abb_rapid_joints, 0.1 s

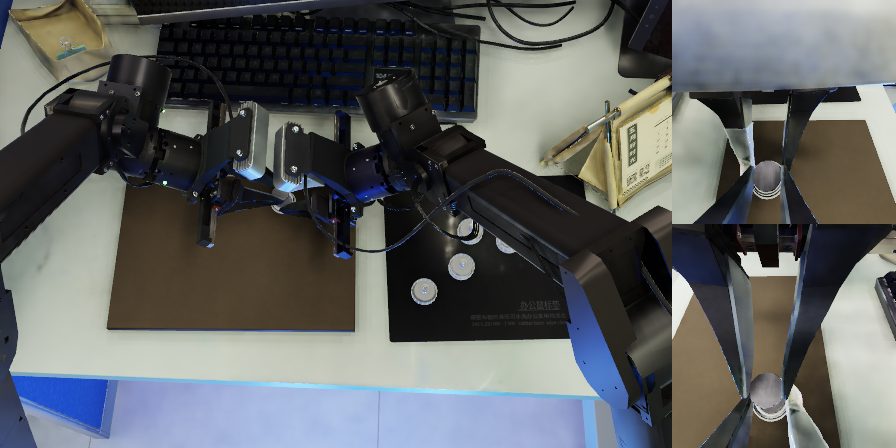R joints 32 127 90 -15 -44 -44, 383 76 76, -1 83 -56, 100 1 -1, 24. L joints -10 116 81 -40 54 71, 381 96 98, 0 -83 -55, -100 -1 2, 19. Camera 23 -9 861, 38 4 -92, 3 -100 -3
T_ROB_R: MoveAbsJ [31.9,127.0,90.5,-15.2,-44.1,-43.9], vmax, fine, tool0;
T_ROB_R: g_MoveTo 23.9;
T_ROB_L: MoveAbsJ [-10.0,115.7,80.6,-39.7,54.4,71.4], vmax, fine, tool0;
T_ROB_L: g_MoveTo 18.6;

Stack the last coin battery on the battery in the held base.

T_ROB_R: g_MoveTo 13.4;
T_ROB_L: MoveAbsJ [-10.2,116.1,80.5,-39.0,53.6,70.8], vmax, fine, tool0;
T_ROB_L: g_MoveTo 11.2;
